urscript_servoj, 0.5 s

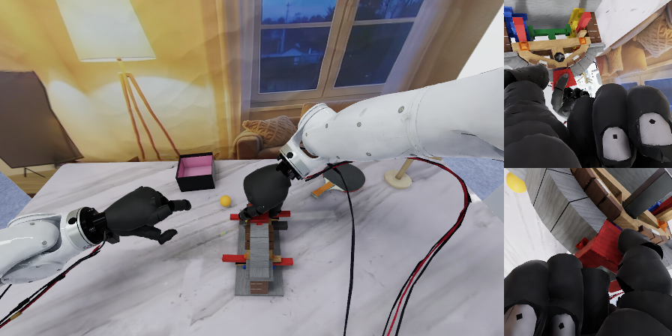R joints 11 -81 -60 -57 -50 -41 -61, 472 -19 176, -1 0 -100, -3 -100 0, 39, tips -62 -104 192, -50 -155 204, -50 -116 104, -25 -109 113, -14 -106 107. L joints 34 -22 3 -89 49 -22 51, 438 164 203, 10 -72 -68, 65 -47 59, 47, tips -30 109 212, -16 159 215, -23 116 122, -2 109 119, 11 106 112. Camera 164 -9 619, 72 1 -69, 0 -100 -2
servoj([0.1895, -1.4191, -1.0433, -1.0034, -0.8666, -0.7074, -1.0693]) # right
rq_move(148) # right
set_thumb([-0.062, -0.104, 0.192]) # right
set_index([-0.050, -0.155, 0.204]) # right
set_middle([-0.050, -0.116, 0.104]) # right
set_ring([-0.025, -0.109, 0.113]) # right
set_little([-0.014, -0.106, 0.107]) # right
servoj([0.5870, -0.3851, 0.0568, -1.5489, 0.8561, -0.3867, 0.8836]) # left
rq_move(128) # left
set_thumb([-0.030, 0.109, 0.212]) # left
set_index([-0.016, 0.159, 0.215]) # left
set_middle([-0.023, 0.116, 0.122]) # left
set_ring([-0.002, 0.109, 0.119]) # left
set_little([0.011, 0.106, 0.112]) # left

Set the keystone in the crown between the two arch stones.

servoj([0.1865, -1.4166, -1.0459, -1.0087, -0.8566, -0.7016, -1.0580]) # right
set_index([-0.050, -0.156, 0.204]) # right
rq_move(121) # left
set_thumb([-0.030, 0.110, 0.212]) # left
set_little([0.011, 0.106, 0.111]) # left
